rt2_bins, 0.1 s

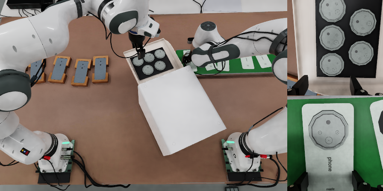R 503 -292 55, 0 0 -100, 1 -100 0, 73. L 433 45 308, -2 4 -100, -92 -38 1, 71. Camera -76 3 1047, 35 2 -94, -1 -100 -2

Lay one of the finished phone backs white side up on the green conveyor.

0 128 128 127 128 128 128 73 128 128 127 128 128 128 55
